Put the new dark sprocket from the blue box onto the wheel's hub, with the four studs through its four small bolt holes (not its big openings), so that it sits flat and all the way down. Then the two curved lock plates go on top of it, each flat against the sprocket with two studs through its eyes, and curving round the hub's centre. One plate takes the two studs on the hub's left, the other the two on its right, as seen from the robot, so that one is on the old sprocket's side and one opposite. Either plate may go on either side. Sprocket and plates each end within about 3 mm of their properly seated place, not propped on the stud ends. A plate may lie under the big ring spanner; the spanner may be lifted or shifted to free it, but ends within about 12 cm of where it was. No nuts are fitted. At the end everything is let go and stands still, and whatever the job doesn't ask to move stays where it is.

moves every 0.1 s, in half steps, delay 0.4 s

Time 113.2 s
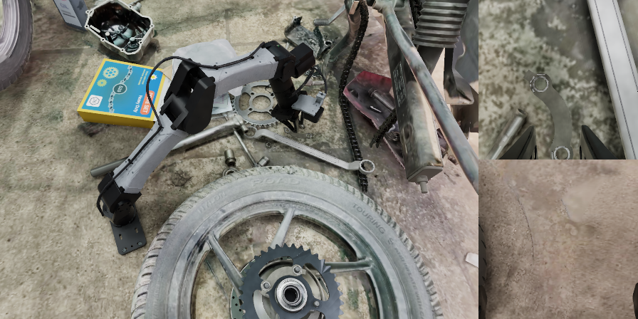C559 R576621162545586524545502411098 L542683386541589479447504415031

L489552499493498510500
L489550499493498510500
L491544500494498508500
L491542500494498508500
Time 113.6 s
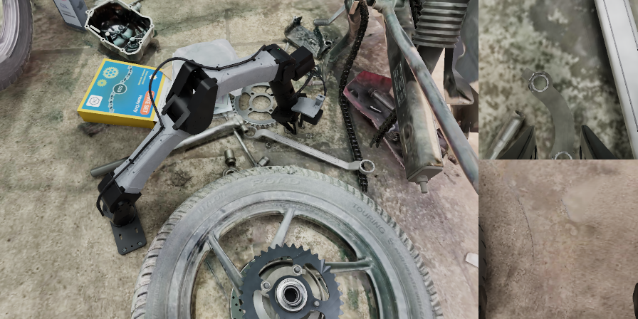C559 R576621162545586524545502411098 L542686387540589478447503415031

L496514498498500504500
L501496498500500500500
hold
hold
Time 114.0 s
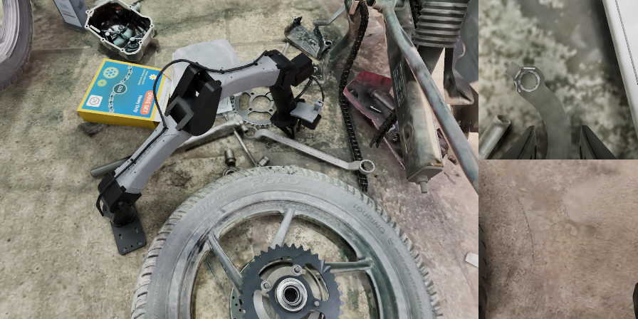C559 R576621162545586524545502411098 L541691386537590476447499415031

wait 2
L499510497499500502495
L497520496498500504495
L497520496498500504492
L497520496498500504492
L497520496498500504492
L497520496498500504492
L497520496498500504492
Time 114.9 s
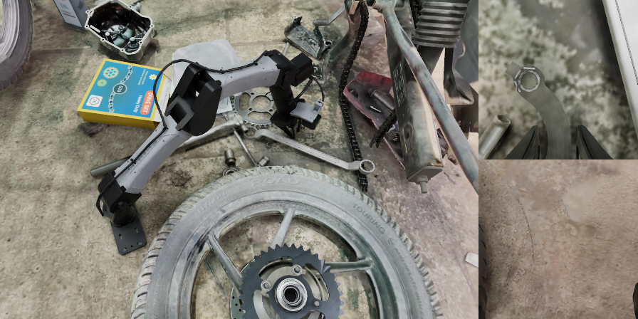C559 R576621162545586524545502411098 L541691386537590476447499415027

L496518498498500504494
L495518497498500504494
L495518497498500504495
L495518497497500505495
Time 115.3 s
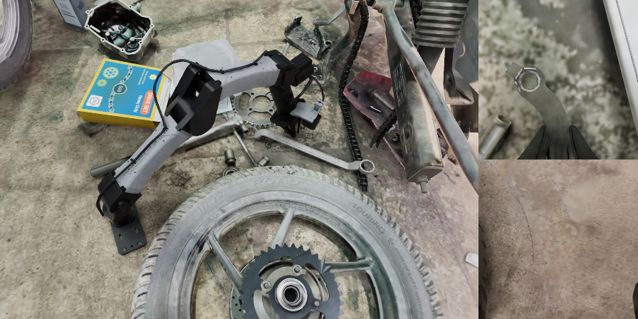C559 R576621162545586524545502411098 L541691386537590476447499415015

L498500499499500502506
L502484501501500498500
L506452506506500492500
L510422507509500487500
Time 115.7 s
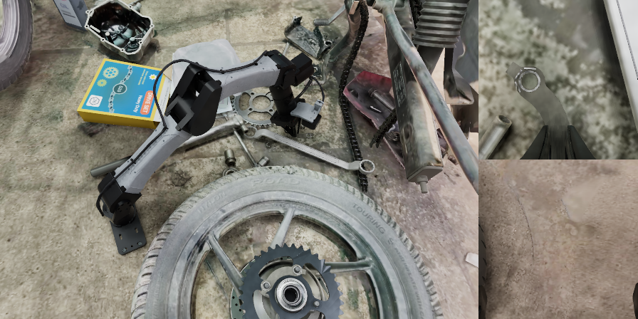C559 R576621162545586524545502411098 L541691386537590476447500415013

L510392507514500482500
L513360509519500476500
L511354508519500476500
L511366508517500477500
L506416506510500485500
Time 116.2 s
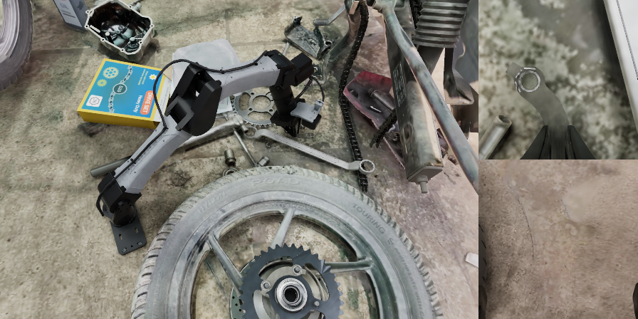C559 R576621162545586524545502411098 L541691386538590476447500415013

L504450502506500492500
L504462502504500493500
L504468502503500495500
L502472501
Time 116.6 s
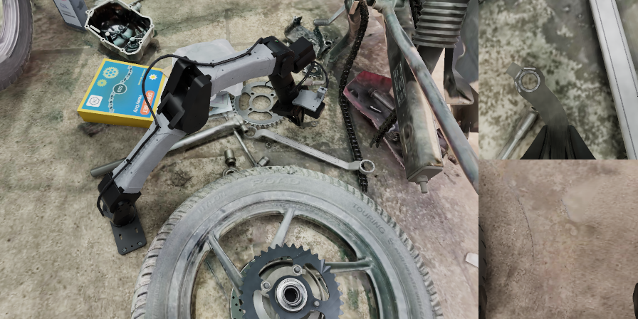C559 R576621162545586524545502411098 L543678387544588481447509415013

L503478499
L503484499501500498500
L501482498
L502478501
L507478504503500495500
L507478504503500495500
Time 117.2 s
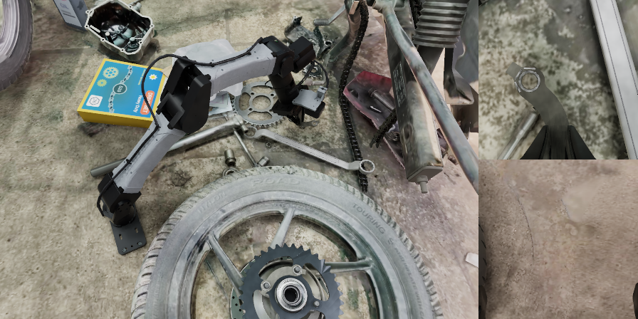C559 R576621162545586524545502411098 L543678387544588482447509416013

L507478504
L505478503
L507478504
L505478503
L507478504503500495500
L505478503
L505478503
L505478503
L505478503
L505478503
L493466492503498495500
L483452482502494496500
L455422456501488498500
L444378443506484494500
L442352422507478490500
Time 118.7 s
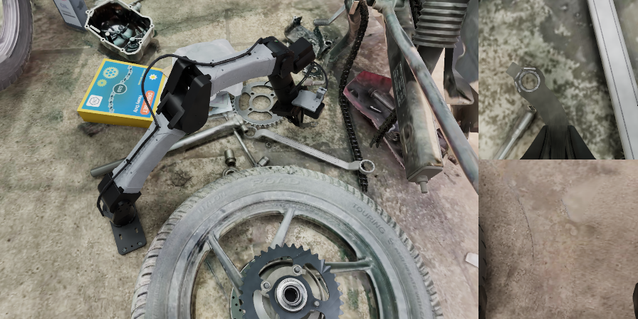C559 R576621162545586524545502411098 L542679387544588481447508415013

L449352400507476490500
L463376378503474495500
L473398368499470497500
L480412367498466499500
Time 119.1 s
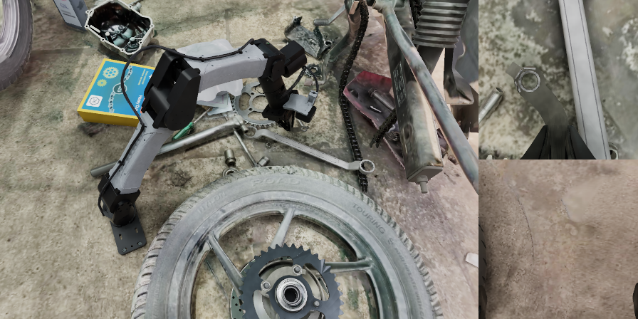C559 R576621162545586524545502411098 L534674381541589481452504412013

L482416368497462501500
L483414371498460499500
L480418372496458500500
L480426372496456500500
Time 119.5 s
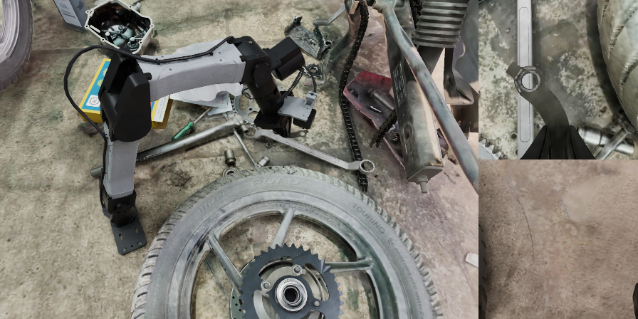C559 R576621162545586524545502411098 L528657360544589487461506408013

L482430372496454498500
L488434374497452494500
L494428375498450487500
L500428376495446484500
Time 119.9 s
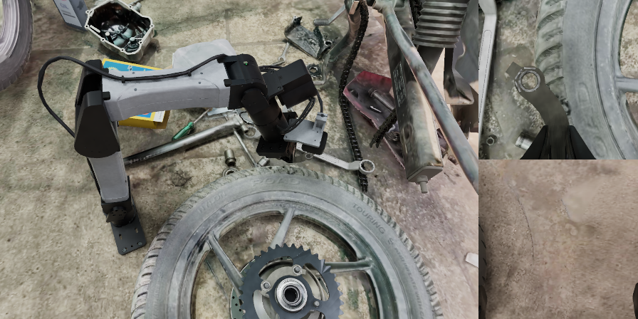C559 R576621162545586524545502411098 L528647338544589490471504405013

L503432375494446481500
L509444376493444483500
L512464375493444487500
L512480384495448488500
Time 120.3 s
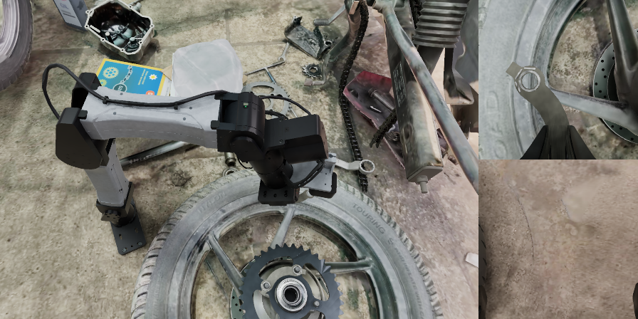C559 R576621162545586524545502411098 L526643309541591495487501401013

L511484390496454486500
L507492415499468488500
L503500434500480491500
L500504457501488494500
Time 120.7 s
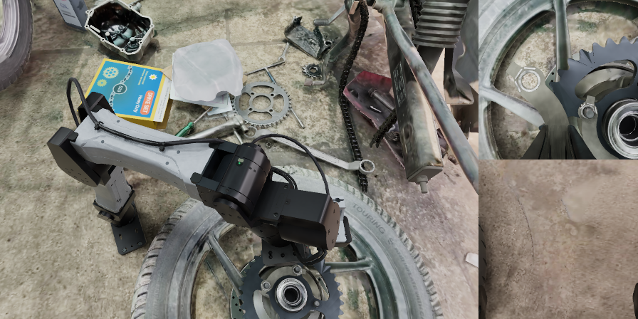C559 R576621162545586524545502411098 L526637283545590501505499400013

L498502465501494494500
L500492482502496492500
L504484493502496492500
L506480501500496491500
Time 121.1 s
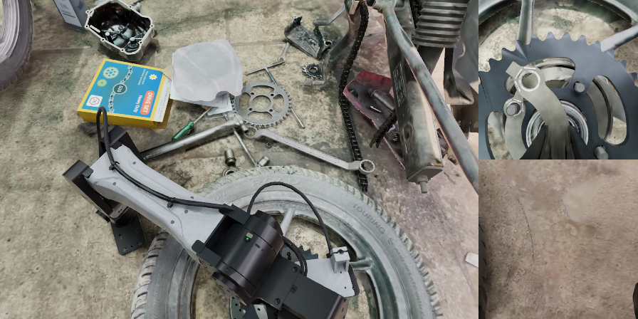C559 R576621162545586524545502411098 L526641267544590506516499401013

L506480501500496491500
L506480501502496492500
L506480501502498492500
L506480501502498492500
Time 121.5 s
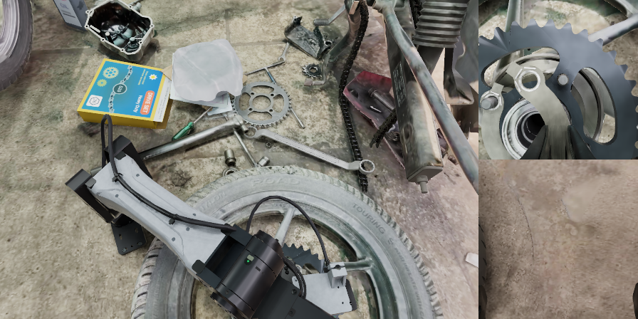C559 R576621162545586524545502411098 L525643263543590507517499401013

L505480503502498492500
L505478503502498492500
L505480503502498492500
L506480501502498492500
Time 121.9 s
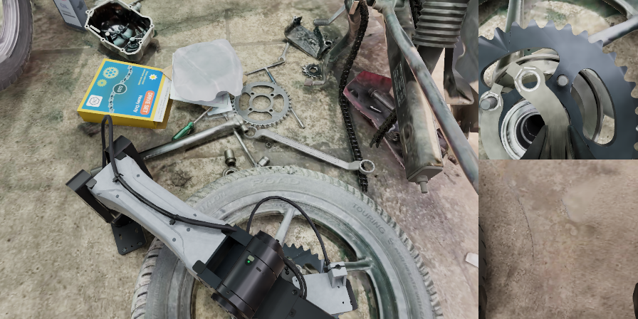C559 R576621162545586524545502411098 L526643263543590507518498402013

L505478503502498492500
L506480501502498492500
L506486492500498491500
L506490485499498493500
L504496480499500493500
L504494484499500493500
L503492486498500495500
L502496488
L501498485
L501498480497500496500
L501494480496500495500
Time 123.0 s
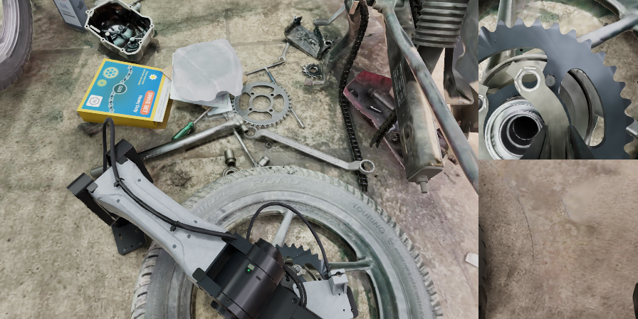C559 R576621162545586524545502411098 L526644261544590505518497402013

L503490486497500494500
L501490489498498495500
L501490494
L500490496
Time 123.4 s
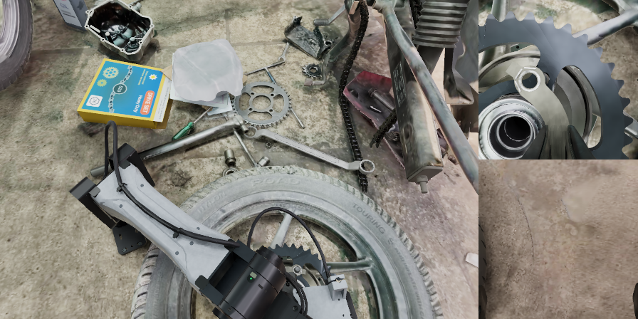C559 R576621162545586524545502411098 L526646259543590505518497402013

L502490496
L502488496
L500488496
L500488496
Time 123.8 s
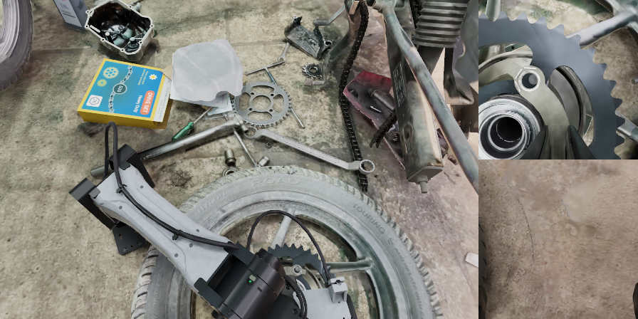C559 R576621162545586524545502411098 L526646258544590504518496402013

L502488496
L501488498
L501486498
L501488498
L501488498
L502492496
L504498497499500497500
L504498497
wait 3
L500500504500498500500
L500500504
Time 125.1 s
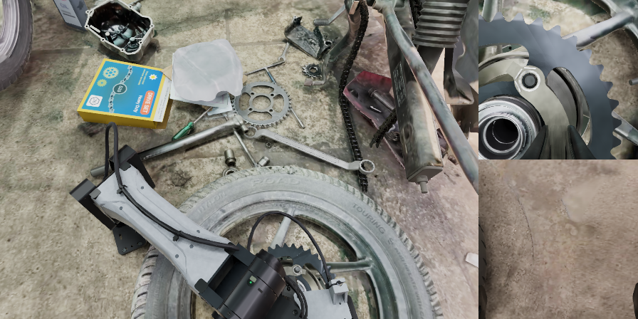C559 R576621162545586524545502411098 L526646257544590503518495402013

L500500504
L500500504
hold
L498498504
L499496502
L501496503
L501496503
L501496503
L501496503
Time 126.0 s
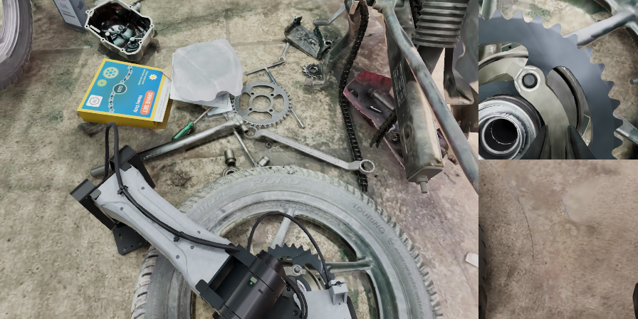C559 R576621162545586524545502411098 L526647257544590503518495402013

L500496504
L500496504
L499496502
L499494502
L501494503
L501500503500498500500
L502506501
L503512499501498503500
L504518502
L504520500503498504500
L503518499
L503520499503498504500
L503524499503498506500
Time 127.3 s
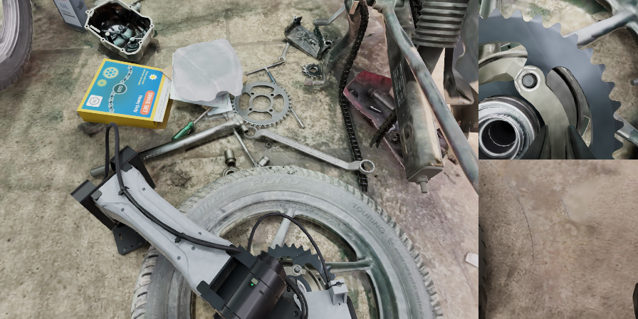C559 R576621162545586524545502411098 L526647257544590503518495402013

L504528497503498506500
L504530497503500506500
L504508497499500502500
L501498498
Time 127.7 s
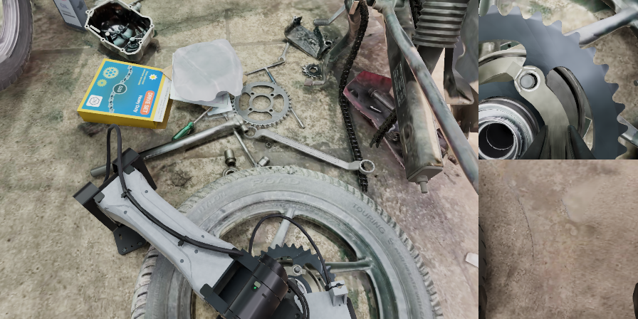C559 R576621162545586524545502411098 L527649257543590504519496402013

hold
L502498496
L500498496
L500498496
L502498496
L502498496
L502498496
L502498496
L500498496
L500498496
L500498496
L502498496
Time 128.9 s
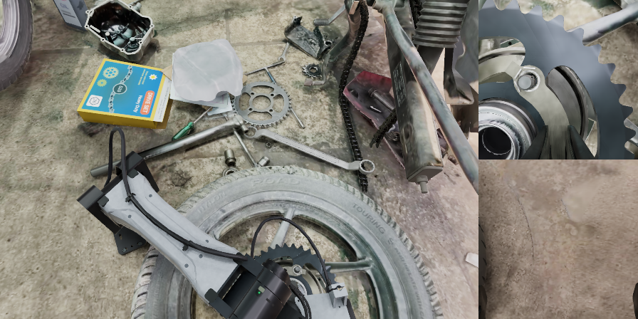C559 R576621162545586524545502411098 L527651257542591506519498402013

L502498496
L500498496496500498514
L500498496496500498508
hold
hold
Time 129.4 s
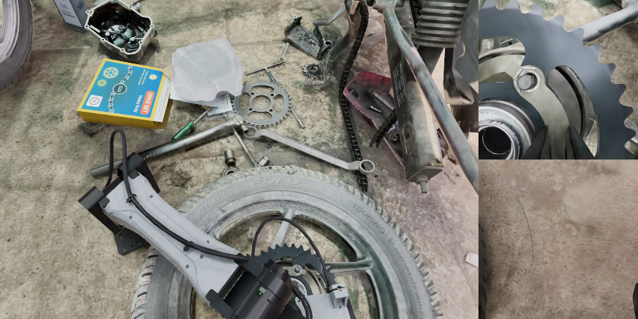C559 R576621162545586524545502411098 L527651257541591506519498402013

hold
hold
hold
L498480504
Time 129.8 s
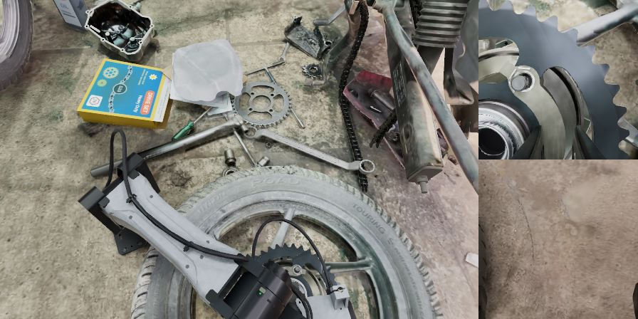C559 R576621162545586524545502411098 L527651256541591505519496402022

L498460504
L490434510500500496500
L484416517501500489500
L470410531501500485536
L461394543501500478536
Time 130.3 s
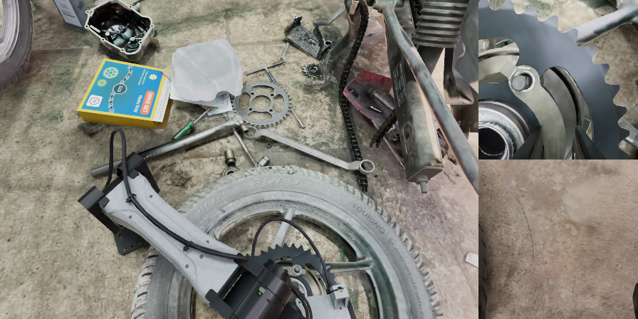C559 R576621162545586524545502411098 L527651256542591505519496402022

L460394542499500477540
L462408537500500479534
L474446523502500488522
L484472514504500493506
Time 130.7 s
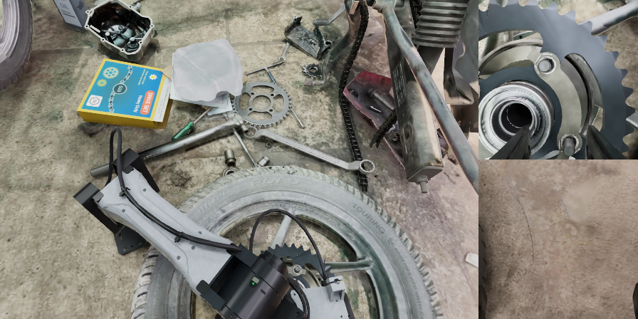C559 R576621162545586524545502411098 L523644260540592507520499402047

L491482509
L492480507
L493478505
L493478505
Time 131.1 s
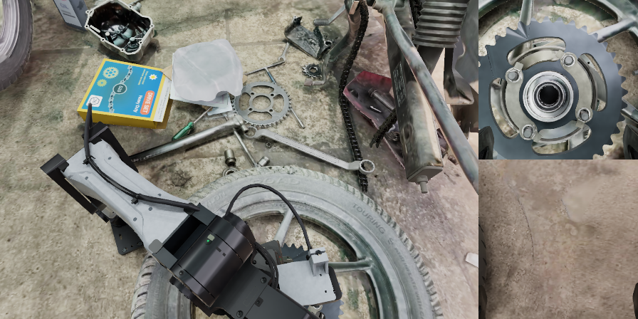C559 R576621162545586524545502411098 L519633265547588506520496402089

L493476505
L493476505
L494478503
L494478503
L494478503
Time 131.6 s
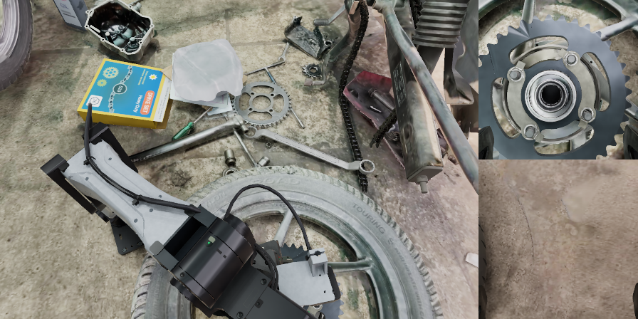C559 R576621162545586524545502411098 L518634265547588507520497402089

L494478503
L494478503
L494478503
L494478503
L494480503
L497486501
L499490502
L500492500
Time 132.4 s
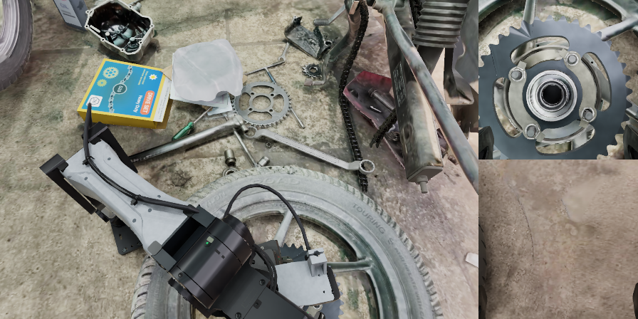C559 R576621162545586524545502411098 L518633265547588508520498402089

L500494500
L500492500
L500492500
L500492500
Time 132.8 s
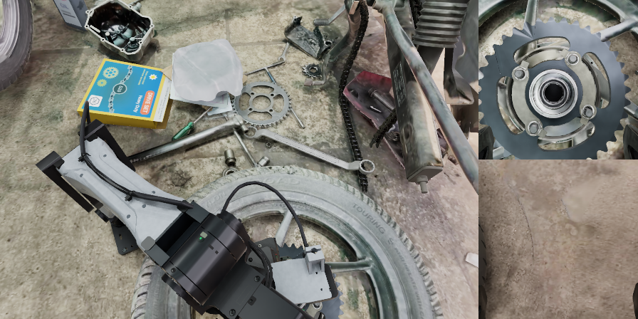C559 R576621162545586524545502411098 L517632265548587507520497402089

done
